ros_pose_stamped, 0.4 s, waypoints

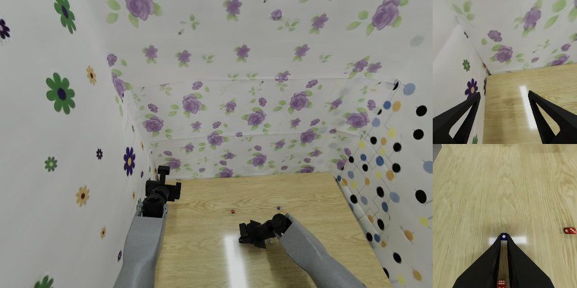R 430 -51 36, -4 67 -74, 100 5 -1, 11. L 605 275 209, 79 6 -60, -4 -99 -14, 89. Base. Camera 156 60 930, 69 0 -73, 0 -100 0
right_pose: {position: {x: 0.4303, y: -0.0505, z: 0.0356}, orientation: {x: -0.642, y: -0.677, z: -0.246, w: 0.263}}
right_gripper: {position: 0.0113}
left_pose: {position: {x: 0.6050, y: 0.2747, z: 0.2088}, orientation: {x: -0.895, y: 0.046, z: -0.441, w: 0.054}}
left_gripper: {position: 0.0889}
base: {forward: 0.0000, left: 0.0000, turn_left: 0.000}

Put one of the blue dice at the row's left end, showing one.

right_pose: {position: {x: 0.4235, y: -0.0466, z: 0.0234}, orientation: {x: -0.634, y: -0.671, z: -0.260, w: 0.282}}
right_gripper: {position: 0.0069}
base: {forward: -0.0002, left: 0.0000, turn_left: 0.000}
